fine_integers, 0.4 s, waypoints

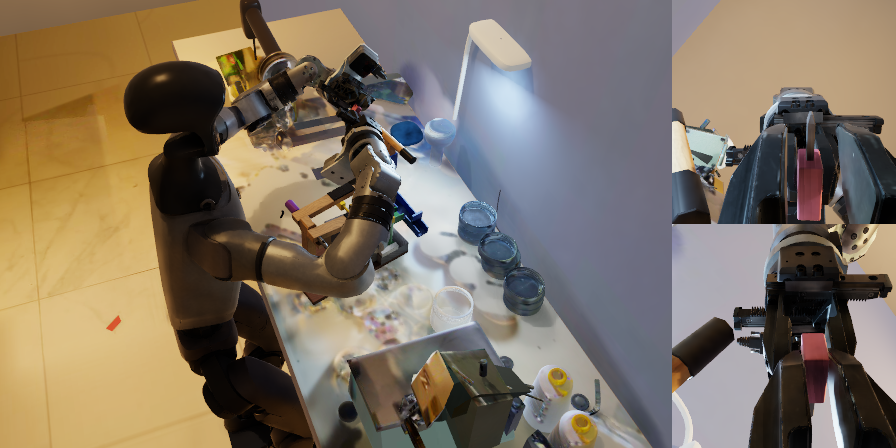R 287 68 299, 19 96 -20, -74 28 62, 9. L 306 83 316, 1 -90 43, -74 28 62, 20. Camera -43 -771 1028, 22 63 -75, 94 -33 0
28708,6821,29922,-6861,19136,14140,928,30630,8333,31577,10671,-4546,7452,1955

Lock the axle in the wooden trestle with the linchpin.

28526,5325,30220,-6565,19117,14252,0,30058,10822,30289,10837,-4985,7617,1974
